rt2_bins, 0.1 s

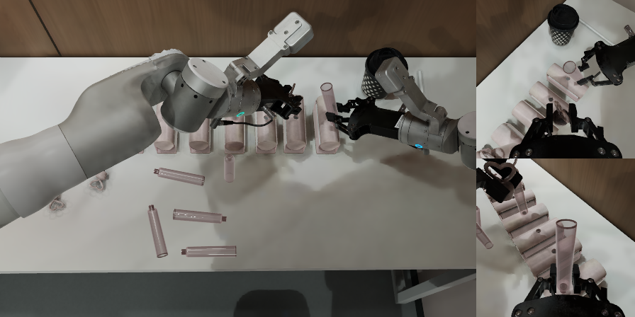R 593 -197 125, 48 74 -47, 83 -55 -2, 19. L 579 -95 206, 46 -59 -67, -78 -63 2, 21. Camera 146 3 872, 42 -1 -91, 1 -100 2

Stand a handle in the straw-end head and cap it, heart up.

0 129 125 126 134 124 125 231 129 117 129 130 128 129 255
